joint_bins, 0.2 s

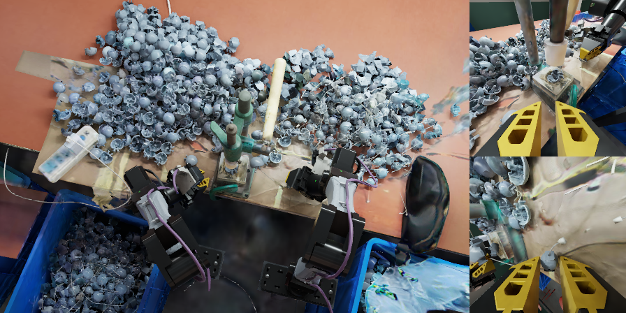R joints -6 95 45 -35 -39 5, 273 -87 31, 14 61 -78, -11 -77 -62, 23. L joints 46 71 21 -36 68 86, 213 160 84, 69 -63 -37, -67 -74 0, 15. Camera -111 -4 1378, 30 7 -95, 24 -97 0

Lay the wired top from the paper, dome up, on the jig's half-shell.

128 128 128 128 128 128 49 128 128 128 128 128 128 40
